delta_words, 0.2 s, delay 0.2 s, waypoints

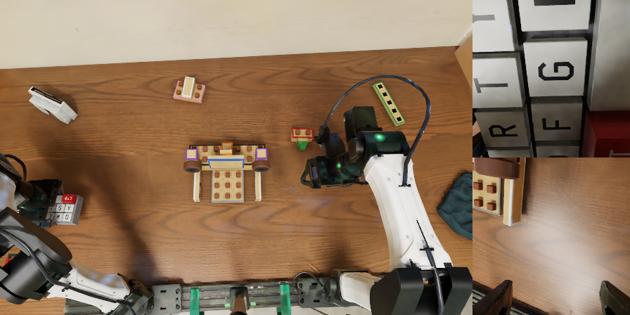R 182 738 222, -37 93 4, 92 36 15, 58. L -500 839 171, -1 100 -5, 3 5 100, 76. Camera 911, -1 94 35, 100 1 0

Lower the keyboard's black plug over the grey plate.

R left 2 up 9 away 2 tipaway 1 ccw 1 tipleft 2 open 1 L right 15 up 57 away 10 tipaway 4 cw 33 tipleft 2 close 41
